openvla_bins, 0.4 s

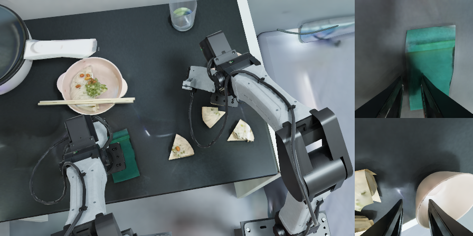R 123 -77 1017, 6 4 100, 16 -99 3, 38. L -172 107 1000, 5 8 100, 96 -27 -3, 29. Camera 1004, 0 -29 -96

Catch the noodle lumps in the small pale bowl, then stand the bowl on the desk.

127 128 131 127 127 126 74 128 129 128 129 128 128 54
